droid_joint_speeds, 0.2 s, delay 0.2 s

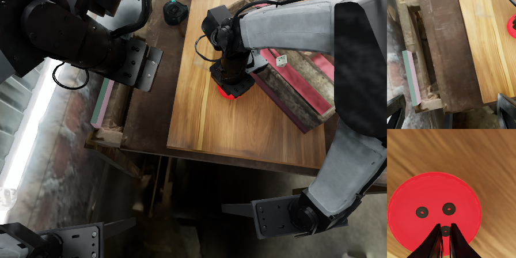R joints 20 117 71 -44 9 80, 340 -173 41, 5 -15 -99, -86 -51 4, 10. L joints -36 88 77 -53 -5 -8, 307 64 240, 40 -19 -89, -45 -89 -2, 91. Camera 54 2 598, 31 -10 -95, -13 -99 6

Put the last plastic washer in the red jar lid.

[0.00, 0.01, 0.01, 0.00, 0.00, 0.00, 0.96, 0.00, 0.00, 0.00, 0.00, 0.00, 0.00, 0.08]
